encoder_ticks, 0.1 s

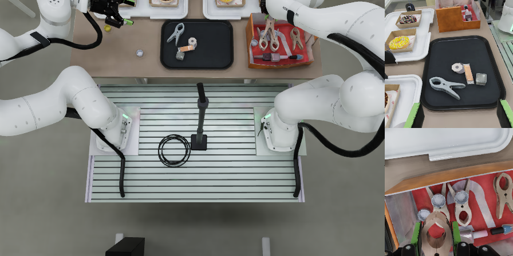R joints 21 -33 -6 -151 -6 125 28, 379 -313 162, 9 1 -100, -15 -99 -2, 38. L joints -54 -58 59 -157 -21 127 96, 352 251 216, -2 -90 -44, -100 2 0, 88. Camera -315 8 1108, 22 1 -98, 1 -100 -1
2286,1674,1980,328,1978,3465,2370,38,1429,1387,2719,257,1813,3498,3143,88

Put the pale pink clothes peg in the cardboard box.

2271,1658,1938,314,1951,3479,2295,0,1429,1387,2719,257,1813,3498,3143,88
